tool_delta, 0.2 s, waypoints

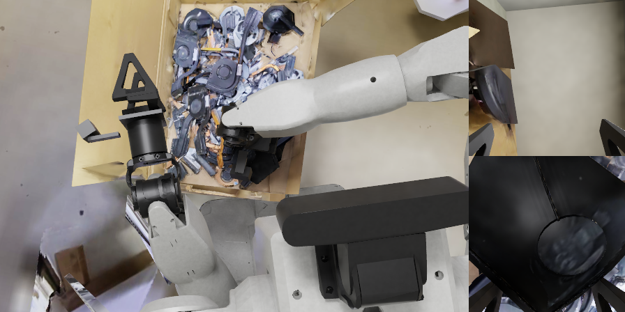R 53 1134 144, 26 97 -4, -95 26 19, 76. L -162 766 211, -19 3 98, 7 -100 5, 89. Camera 1222, 0 100 9, 100 0 0

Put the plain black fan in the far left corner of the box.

R505499502500501499459
